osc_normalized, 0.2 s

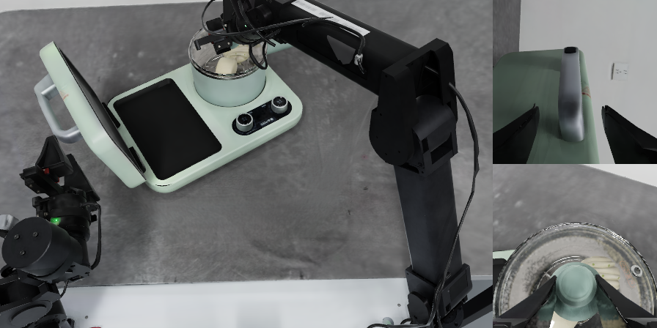R 505 4 181, 64 30 -70, 42 -91 0, 30. L 220 257 215, 97 24 4, -6 11 99, 51. Camera -158 -13 752, 54 -1 -84, -4 -100 -1

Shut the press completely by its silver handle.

[-0.007, 0.010, -0.019, 0.000, 0.000, 0.000, 0.81, 0.024, 0.013, -0.013, -0.049, -0.023, 0.020, -0.17]
